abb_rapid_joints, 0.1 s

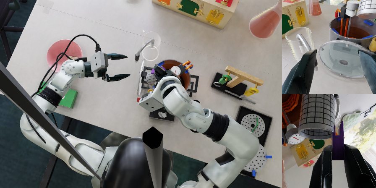R joints -109 -42 63 -17 -14 14 74, 298 50 254, 57 39 -72, 11 84 54, 13. L joints -11 80 -10 -4 -67 1 -48, 296 165 160, 51 -83 -21, -85 -52 0, 56. Camera 87 24 936, 18 7 -98, 38 -92 0
T_ROB_R: MoveAbsJ [-108.9,-42.3,62.7,-16.8,-14.0,14.5,73.6], vmax, fine, tool0;
T_ROB_R: g_MoveTo 12.7;
T_ROB_L: MoveAbsJ [-11.4,79.5,-9.6,-3.9,-67.3,0.8,-48.5], vmax, fine, tool0;
T_ROB_L: g_MoveTo 55.9;

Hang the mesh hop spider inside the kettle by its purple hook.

T_ROB_R: MoveAbsJ [-113.8,-34.7,70.3,-9.2,-21.8,-0.3,75.7], vmax, fine, tool0;
T_ROB_R: g_MoveTo 0.0;
T_ROB_L: g_MoveTo 57.1;
